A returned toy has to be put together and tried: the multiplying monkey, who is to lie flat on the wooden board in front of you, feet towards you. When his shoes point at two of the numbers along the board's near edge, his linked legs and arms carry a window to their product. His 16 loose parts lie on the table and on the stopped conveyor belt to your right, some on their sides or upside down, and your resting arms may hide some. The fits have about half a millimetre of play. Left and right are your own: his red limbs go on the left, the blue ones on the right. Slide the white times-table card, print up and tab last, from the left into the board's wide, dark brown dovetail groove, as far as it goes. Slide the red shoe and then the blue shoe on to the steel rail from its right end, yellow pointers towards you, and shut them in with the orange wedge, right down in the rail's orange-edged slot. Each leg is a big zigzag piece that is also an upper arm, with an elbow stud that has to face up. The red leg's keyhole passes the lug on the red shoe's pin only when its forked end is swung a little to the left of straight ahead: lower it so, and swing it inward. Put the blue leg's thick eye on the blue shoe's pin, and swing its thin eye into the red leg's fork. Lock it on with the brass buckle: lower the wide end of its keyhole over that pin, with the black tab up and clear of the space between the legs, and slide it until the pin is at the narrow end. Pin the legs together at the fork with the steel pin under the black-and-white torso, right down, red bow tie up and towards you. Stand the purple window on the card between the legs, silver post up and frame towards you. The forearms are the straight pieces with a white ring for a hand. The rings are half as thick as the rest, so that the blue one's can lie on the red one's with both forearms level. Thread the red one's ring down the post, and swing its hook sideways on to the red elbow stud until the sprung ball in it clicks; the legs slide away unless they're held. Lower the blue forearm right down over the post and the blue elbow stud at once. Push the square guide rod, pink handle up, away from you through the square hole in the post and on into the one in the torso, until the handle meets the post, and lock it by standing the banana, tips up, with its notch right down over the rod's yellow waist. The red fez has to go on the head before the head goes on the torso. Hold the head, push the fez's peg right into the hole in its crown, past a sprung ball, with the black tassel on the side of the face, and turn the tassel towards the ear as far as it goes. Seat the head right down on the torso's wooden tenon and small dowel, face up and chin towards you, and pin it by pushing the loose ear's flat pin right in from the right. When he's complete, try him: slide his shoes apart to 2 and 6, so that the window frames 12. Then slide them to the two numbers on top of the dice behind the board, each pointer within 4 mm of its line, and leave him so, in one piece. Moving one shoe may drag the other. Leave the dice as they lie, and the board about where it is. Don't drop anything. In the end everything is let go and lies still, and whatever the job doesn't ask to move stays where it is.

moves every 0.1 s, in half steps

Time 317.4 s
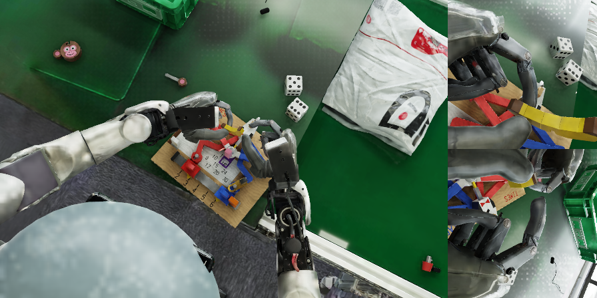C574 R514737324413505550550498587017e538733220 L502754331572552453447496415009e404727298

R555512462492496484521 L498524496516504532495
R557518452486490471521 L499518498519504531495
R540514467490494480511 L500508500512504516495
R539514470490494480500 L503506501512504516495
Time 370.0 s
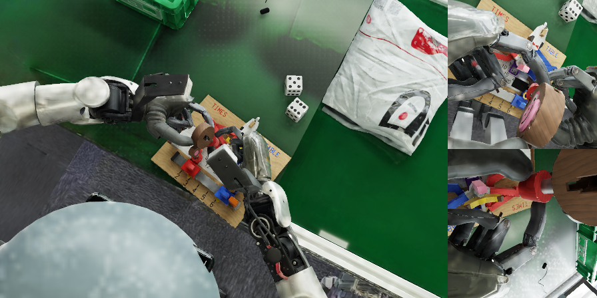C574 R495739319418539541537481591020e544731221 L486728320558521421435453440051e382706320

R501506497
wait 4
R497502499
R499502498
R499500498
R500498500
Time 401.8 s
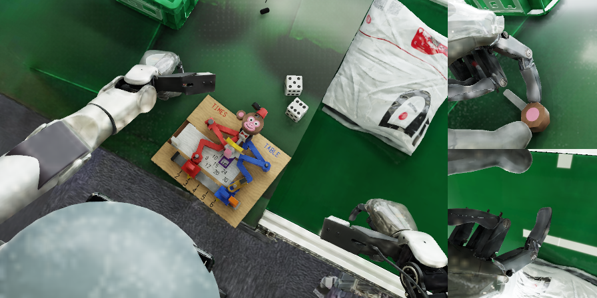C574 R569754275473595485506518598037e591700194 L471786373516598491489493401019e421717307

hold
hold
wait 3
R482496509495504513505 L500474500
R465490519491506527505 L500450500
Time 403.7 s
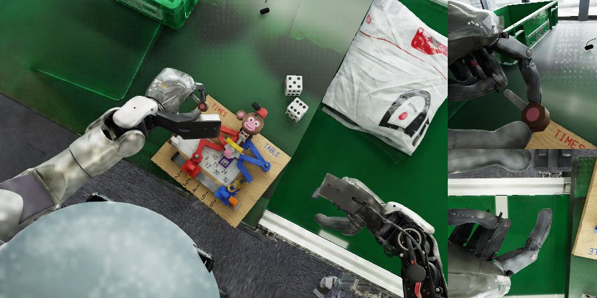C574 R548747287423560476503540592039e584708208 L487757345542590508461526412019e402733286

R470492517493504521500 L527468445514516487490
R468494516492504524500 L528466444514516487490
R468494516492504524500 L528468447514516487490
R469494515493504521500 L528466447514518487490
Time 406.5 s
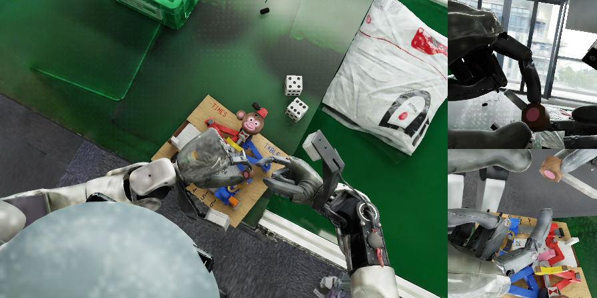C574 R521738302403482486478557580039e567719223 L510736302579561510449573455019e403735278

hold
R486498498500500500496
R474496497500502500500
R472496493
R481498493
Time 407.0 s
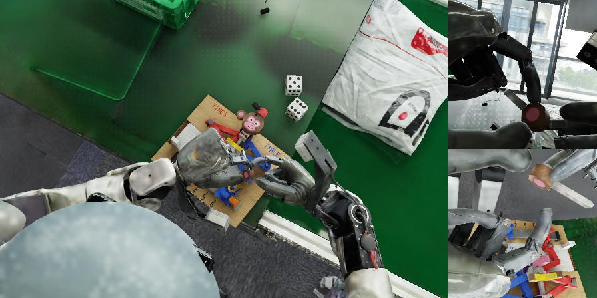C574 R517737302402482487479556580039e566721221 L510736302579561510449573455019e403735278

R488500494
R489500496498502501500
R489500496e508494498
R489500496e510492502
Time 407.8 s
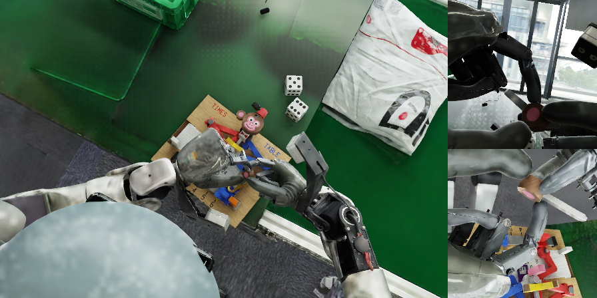C574 R513736301402481488479557580024e567720220 L510736301579561510449574455019e403735278

R499502498500500500481
R499502498500500500481
R499502498500498500481
hold
hold
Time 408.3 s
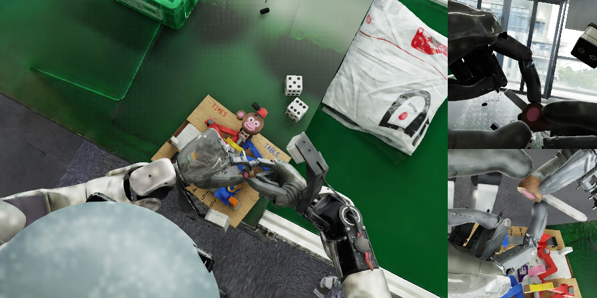C574 R513736301403481488479557580024e567720220 L510736301579561510449573455019e403735278

hold
hold
L499498503500500500521
L499498503500500500521
L499498503502500499513
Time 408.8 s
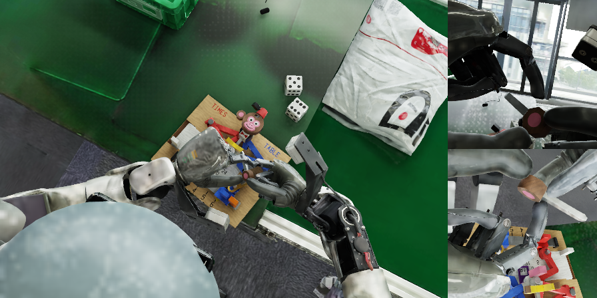C574 R512737301403481487479557579024e567720221 L510736302579561510449574455030e403735278

L501502497500500500505
hold
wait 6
R510510515506504484490 L483488497
R517522530512508470490 L469476495
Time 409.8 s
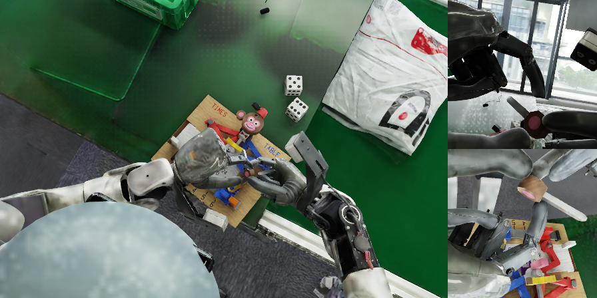C574 R514738303401490489485556581024e567720221 L508734301579561510449573455031e401735278

R519522535514508464490 L454472502499500503500
R517522534514506464490 L448474507
R515518531512506470490 L442492523494500512510
R512514525510504475490 L440512536490500520510
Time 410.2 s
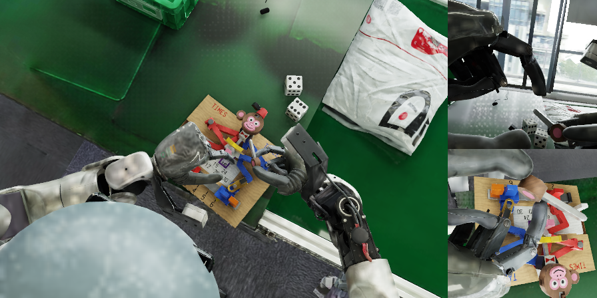C574 R517743309401514494502550587024e568717225 L498731303574566507444568453036e391734280

R511514523511504477490 L439514545491498522506
R507508514506502486490 L463508529495500513500
R506510513505502487490 L463506529494500512500e468484531
R509516518507504479490 L450510535491500518500
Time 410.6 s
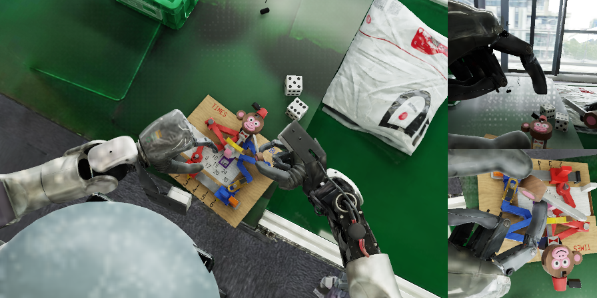C574 R519745312403525496508545589024e568716227 L490734309567574503437559449038e384732284

R510514522510504475490 L440514547493500521500
R504506513506502486490 L464506531495500513500
R506508513505502487490 L466504530495500513500
R510514515508502480490 L453508536491500518500
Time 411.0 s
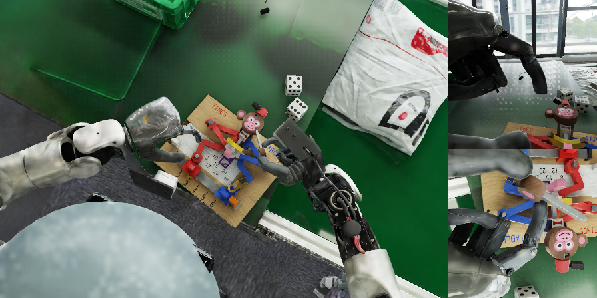C574 R521748316408540501517538591024e567715229 L480737316555583497429545445038e377728290

R511514519511502477490 L441512548491500522500
R506508513506502486490 L463506529495500513500
R505508511506500486490 L464504531497500512500
R508514512509500478490 L453510536491500518500
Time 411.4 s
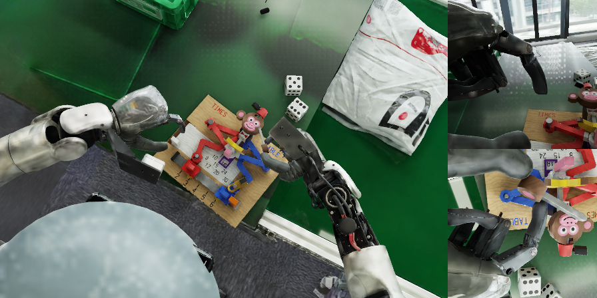C574 R523751319415552504523529593024e567714230 L470740323544589491424532443038e372724294

R510512515511500477490 L443512548490500520500
R504506509505500487490 L464506531495500513500e477472527
R503508507505500487490 L464506531495500513500e480470527
R507512510510498480490e492506502 L451510537491500518500
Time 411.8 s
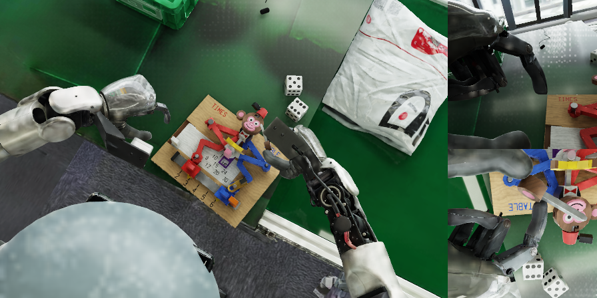C574 R525752322423563508526521594024e567713232 L461742329533593485421519442038e367719300

R508512512511498477490e490508503 L441512548491500522500
R502510504506500488490 L465504533495500513500
R504512503505498487490 L466504532495498513500
R506514504507498479490 L453510536491500518500
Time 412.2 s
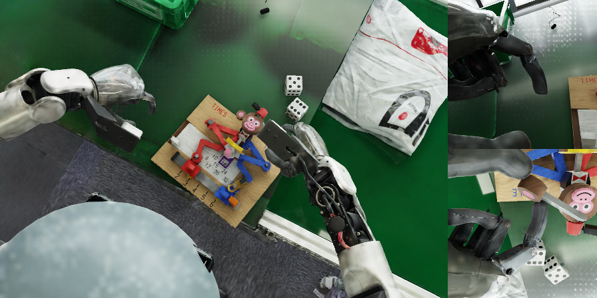C574 R526755323432572511527512595024e566714232 L452745336521596479419505441038e365714304

R506512508511498477490 L443510548490500520500
R503506505506498486490 L464504531494500512500
R504506503505496487490 L466504530495500513500
R509508505508496480490e492508497 L453512536492500520500
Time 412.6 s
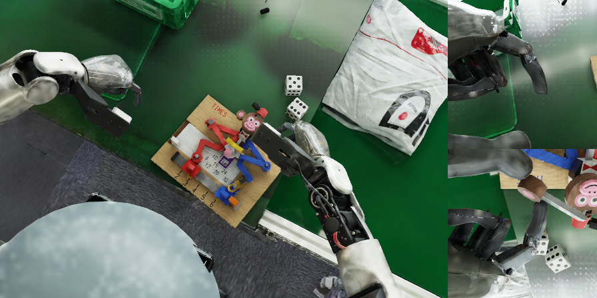C574 R528756324442580514526503596024e565713233 L443748342509596473419491442038e363709308

R509510505511496477490e489512496 L443510548490500520500
R500512500506498488490 L466504530494500512500
R502514499507494483490 L489496514
R507516501512492470490
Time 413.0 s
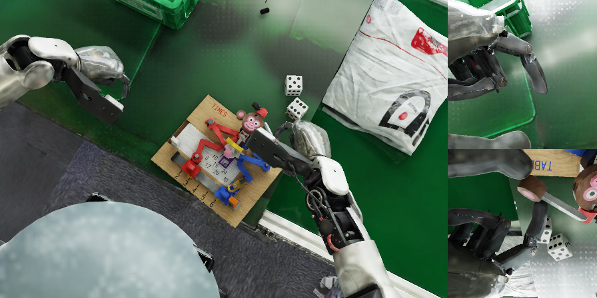C574 R529759325454587518522492597024e564714233 L437749347502595469420483442038e363706311

R510514502514490464490
R512512501514488464490
R513514498514490464490e493514490
R513514498515490466490e489520487
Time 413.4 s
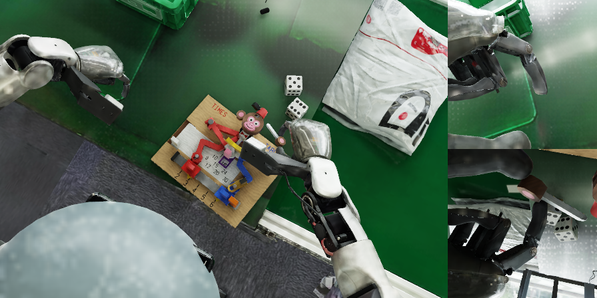C574 R532761326478594525510477597024e564714233 L437749347502595469420483442038e363706311

R505522491512488470490
R505518493513488467490
R511516495512488465490
R513514498514488464490e490516489
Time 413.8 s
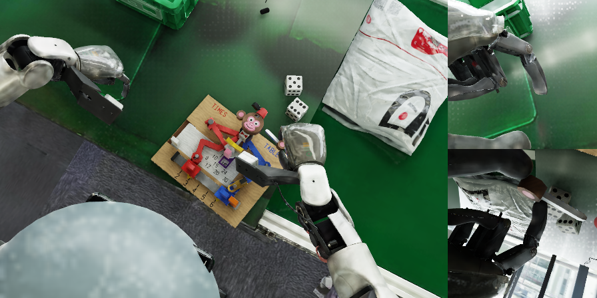C574 R534764325499594534494466594024e563716232 L437749347502595469420483442038e363706311

R513516498514490464490e485522487
R501528493512490470490
R494524496507492481490
R493518499503496492490
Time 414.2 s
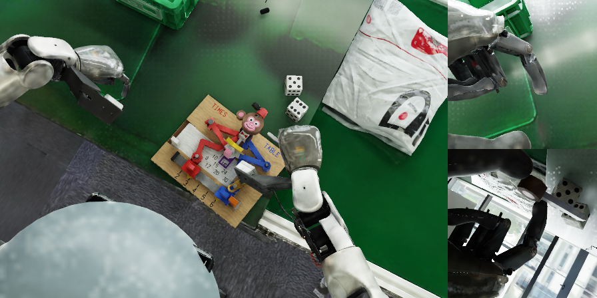C574 R535768325514590541482462591024e561718231 L437749347502595469420483442038e363706311

R492512502502498495490e478518495
R494514501e475520494
R488518497500500500490
R490516498501498497490
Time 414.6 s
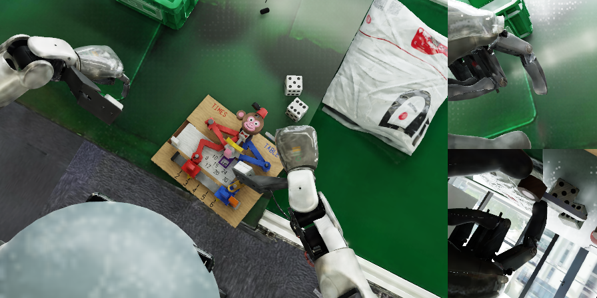C574 R534770326517589542480461590024e557721230 L437749347502595469420483442038e363706311

R491512500500498496490
R493508499
R496504500
Re493508495
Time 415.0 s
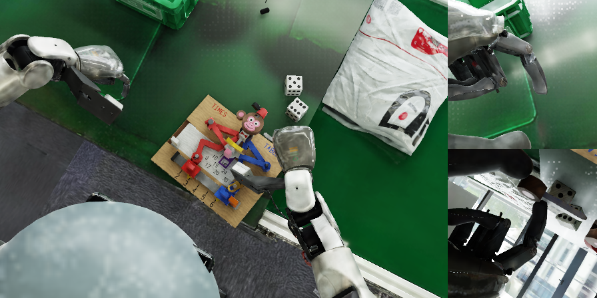C574 R533771326518589542479461590024e556721231 L437749347502595469420483442038e363706311

Re493508495
R496504495
R496504497
hold
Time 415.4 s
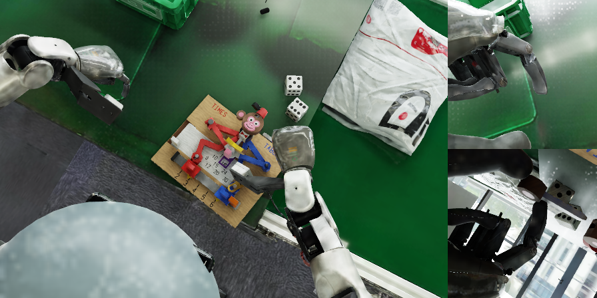C574 R533771326518589542479462590024e556722230 L437749347502595469420483442038e363706311

hold
hold
hold
hold
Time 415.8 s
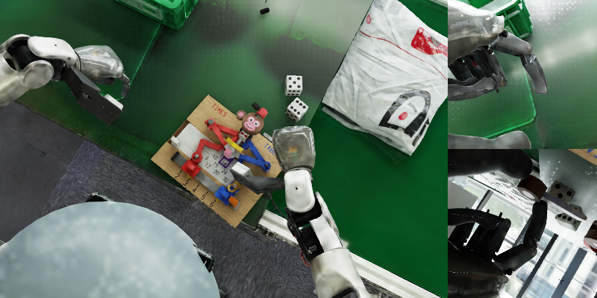C574 R533771326518589542479462590024e555722230 L437749347502595469420483442038e363706311

R498500501
R496500502
R495498504
R494498505
R496498506
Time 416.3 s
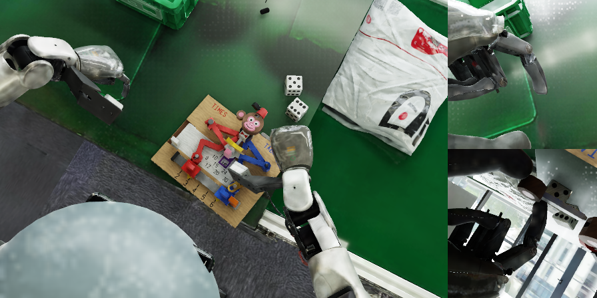C574 R532771326517589542479462590024e555722231 L437749347502595469420483442038e363706311

R497498508
R499496507
R496496506
R498496505
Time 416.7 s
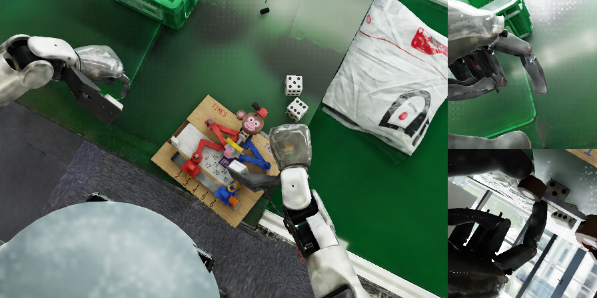C574 R531771327517589542479462590023e554722232 L437749347502595469420483442038e363706311

R496496506
R496498506
R496498506
R496496506
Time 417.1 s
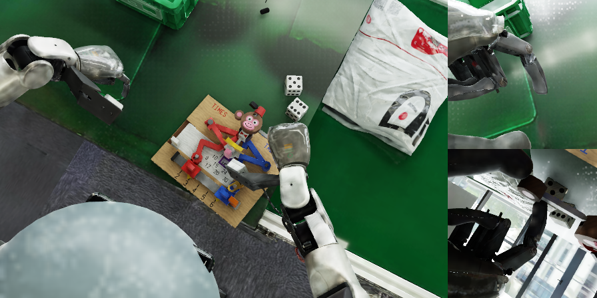C574 R530771328518589542479462590023e553721233 L437749347502595469420483442038e363706311

R496496506
R497496504
R497496504
R497496504
R497496504
R499496503
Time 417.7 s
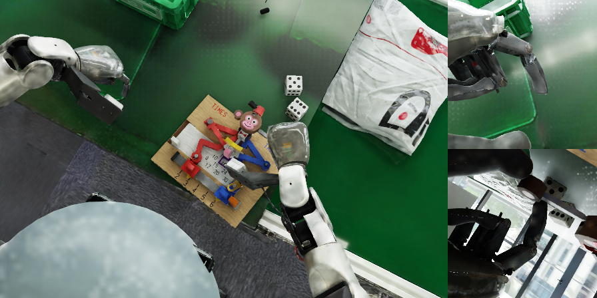C574 R530771328518589542479462590023e553721233 L437749347502595469420483442038e363706311

hold
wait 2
R504498498
R506498495
R506502495
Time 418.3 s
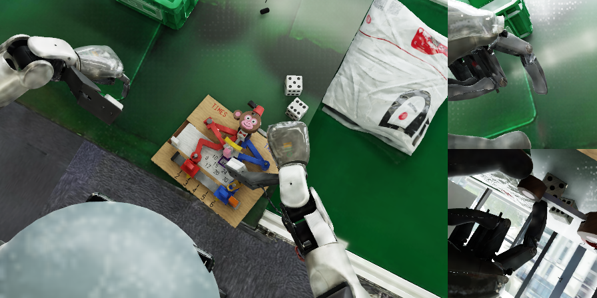C574 R530770328517589543479461590023e553721233 L437749347502595469420483442038e363706311

R506506495
R505506496
R505506496
R505506496
R505506496
R505506496
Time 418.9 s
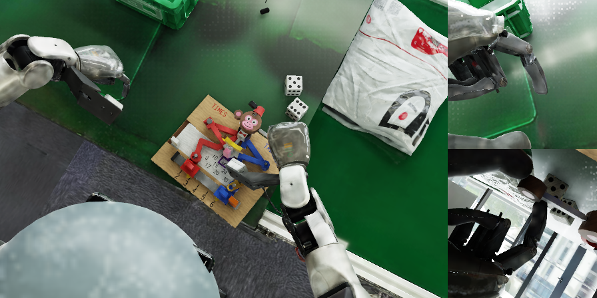C574 R530770328518589543479461590023e553721233 L437749347502595469420483442038e363706311

R504504498
hold
hold
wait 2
R504500503500494500490
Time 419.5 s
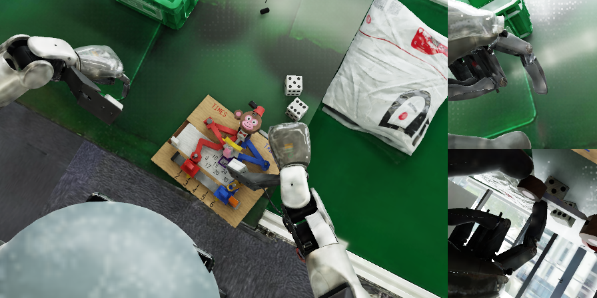C574 R531771328517589542478462590023e553721233 L437749347502595469420483442038e363706311

R505500506499490498490
R505496506501494497490
R500496504
R499498503
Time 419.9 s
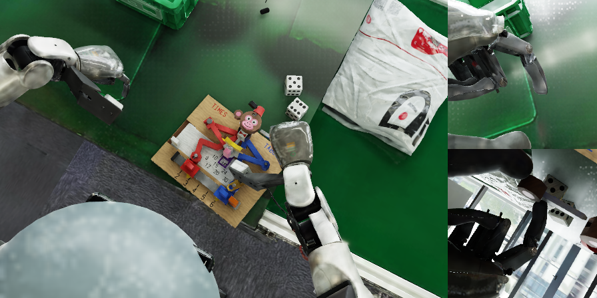C574 R531771328516589543475462589023e554720233 L437749347502595469420483442038e363706311

hold
R497496504
hold
hold
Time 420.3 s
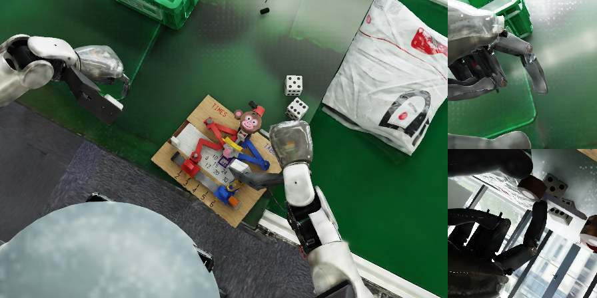C574 R531771329516589543475462589023e554720234 L437749347502595469420483442038e363706311

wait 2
R498500501
R496500502
R496500500
R496500500
R498502501
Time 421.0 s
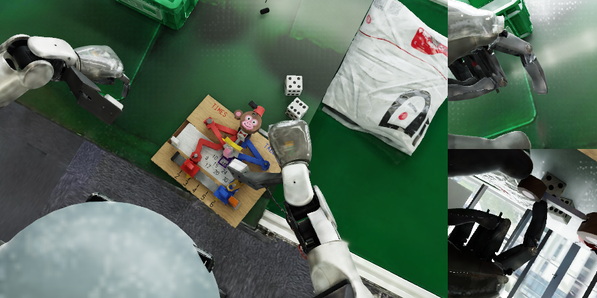C574 R531771329516589543475462589023e553720234 L437749347502595469420483442038e363706311

R498504501
R499502503
hold
R499496503
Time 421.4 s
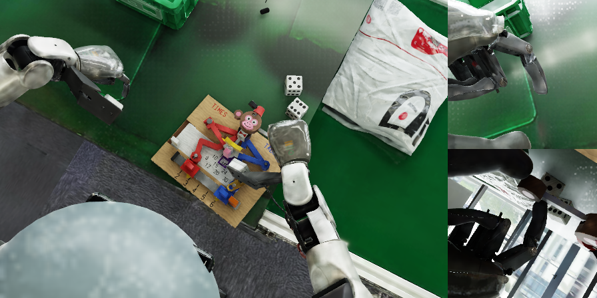C574 R530771329517589543475462589023e553720234 L437749347502595469420483442038e363706311

R499496503
R498498501
R497498499
R497500499
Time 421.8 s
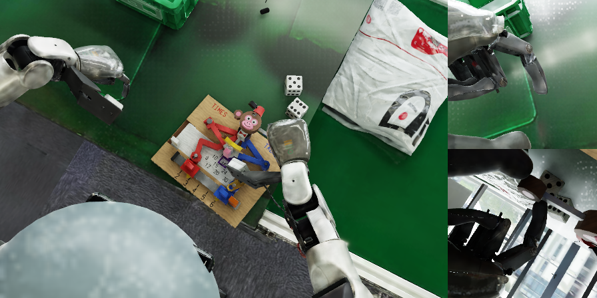C574 R530770329516589543474462589023e553720234 L437749347502595469420483442038e363706311

R499504498
R499504498
R498504501
R496504502
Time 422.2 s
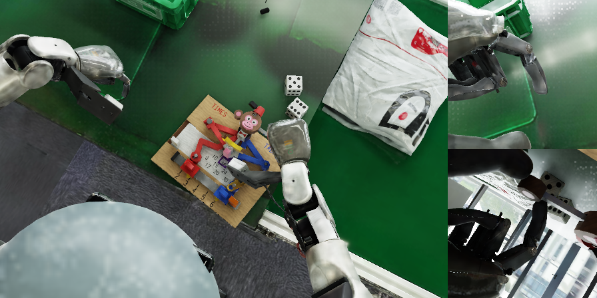C574 R530771330517589543475462589023e552720235 L437749347502595469420483442038e363706311

R496500502
R495498503
R495498503
hold
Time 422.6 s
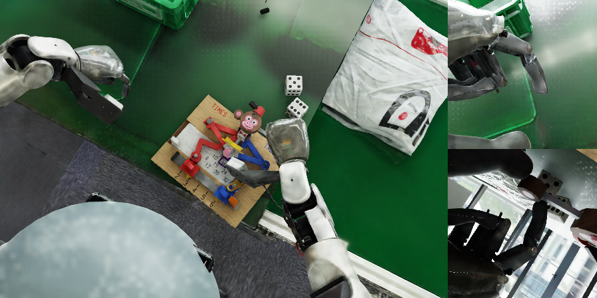C574 R529771330516589543475462589023e552720235 L437749347502595469420483442038e363706311

hold
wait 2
R496500502
R494500505
R492500506
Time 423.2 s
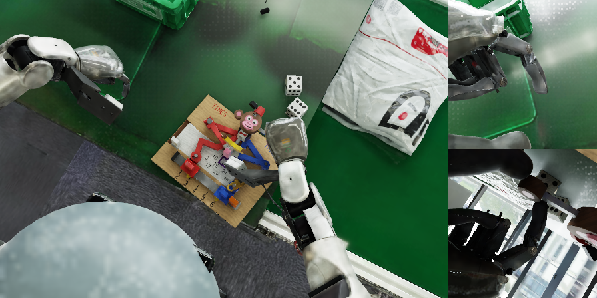C574 R529771331517589543475462589023e551720236 L437749347502595469420483442038e363706311

R492500506
R492500506
R492500506
R489500505
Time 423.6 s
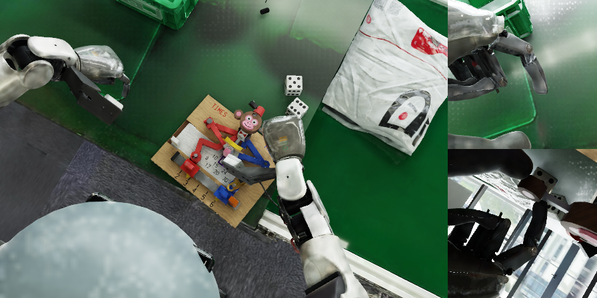C574 R527771332517589543475462589023e549720237 L437749347502595469420483442038e363706311

R489500505
R495500503
hold
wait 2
R500500500500500500523
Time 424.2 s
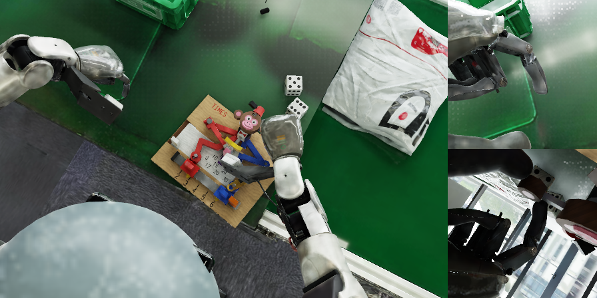C574 R526771332517589543475462589023e548719238 L437749347502595469420483442038e363706311

R500500500500500500523
R500500500500500500514
hold
hold
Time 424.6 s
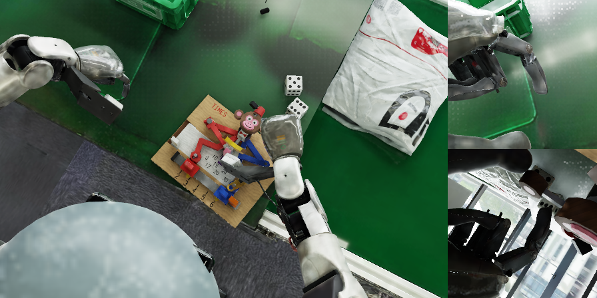C574 R526771332517589543475462589036e548720237 L437749347502595469420483442038e363706311

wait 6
R505502497501508506500
R513502496504518513500
R516504492503520516500
R517508489502520517500
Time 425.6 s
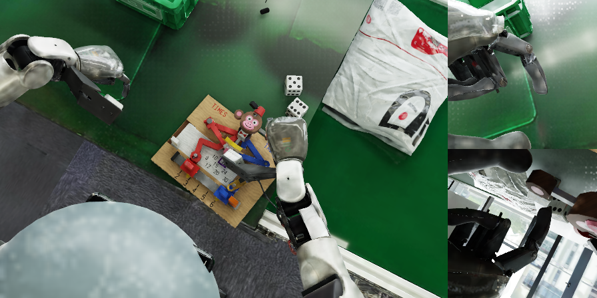C574 R529771332514589544488458590037e548721236 L437749347502595469420483442038e363706311

R515506490503520516500
R515508490503520516500
R512506492503518516500
R508506494502518514500
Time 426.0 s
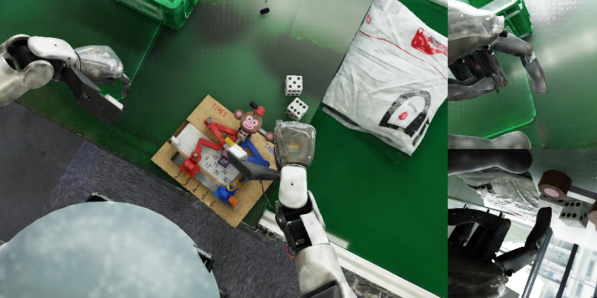C574 R532771331510589545506455589037e547723233 L437749347502595469420483442039e363706311

R505506496502518514500
R499504498502516514500
R499506498502514513500
R499506498502514513500
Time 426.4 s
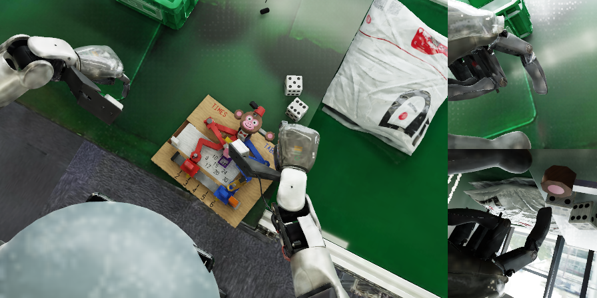C574 R533771331507589546520454586037e545725232 L437749347502595469420483442039e363706311

R499504498502516514500
R497504499502516514500
R497506499502514513500
R498506501502514513500
